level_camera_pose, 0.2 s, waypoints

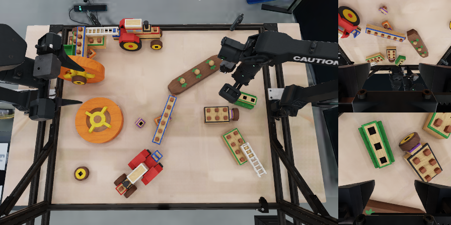R 236 700 230, -6 99 -16, -60 -16 -78, 70. L -223 465 161, 60 80 1, -1 -1 100, 79. Camera 805, 0 98 20, 100 0 0
R559675308494599484440484422070 L444616290560580501499499600079

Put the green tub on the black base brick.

R574683304546587484466501406072 L444616290559581501499499600080
